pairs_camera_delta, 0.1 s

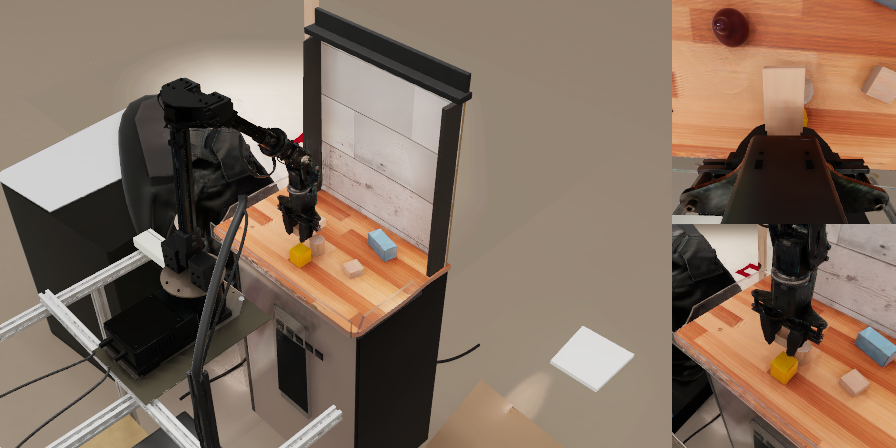R -68 12 1425, -1 77 64, 75 43 -51, 28. Camera 975, 0 -78 -63

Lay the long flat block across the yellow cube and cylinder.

position x=+0 y=+5 z=-3 rotation rx=+0.2 ry=+2.7 rz=+1.5 grip=-11
